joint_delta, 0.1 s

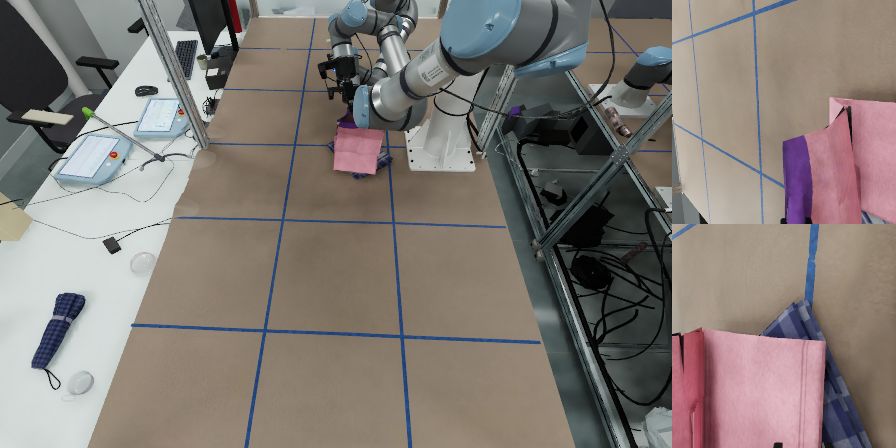R joints 27 -64 80 -17 120 85, 355 -55 47, -6 70 -71, 6 -70 -71, 30. L joints -24 -170 -66 -27 -98 -64, 362 38 221, -18 74 -65, -4 -66 -75, 12. Camera 379 1116 1001, 3 -58 -81, -100 -3 -1

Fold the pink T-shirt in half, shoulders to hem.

R502496508497502500501 L500499500500500500489
